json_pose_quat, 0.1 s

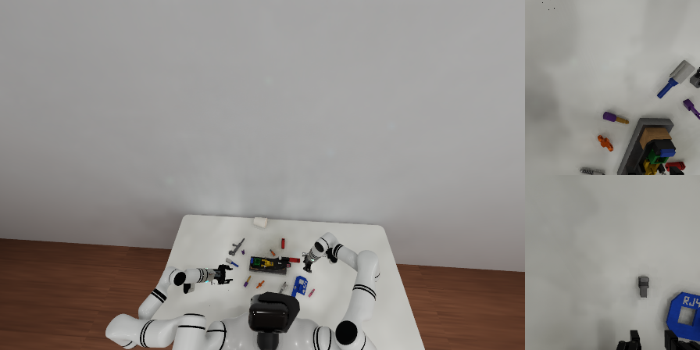R 366 -201 94, 2 12 -99, -100 9 -1, 30. L 272 204 183, 23 -62 -75, 97 12 19, 43. Camera -51 22 1338, 66 3 -75, 4 -100 0
{"right": {"position": [0.366, -0.201, 0.094], "rotation": [0.050, -0.673, 0.737, 0.037], "gripper": 0.030}, "left": {"position": [0.272, 0.204, 0.183], "rotation": [0.314, 0.643, 0.681, -0.157], "gripper": 0.043}}

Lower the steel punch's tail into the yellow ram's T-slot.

{"right": {"position": [0.363, -0.204, 0.083], "rotation": [0.046, -0.672, 0.738, 0.030], "gripper": 0.031}, "left": {"gripper": 0.044}}
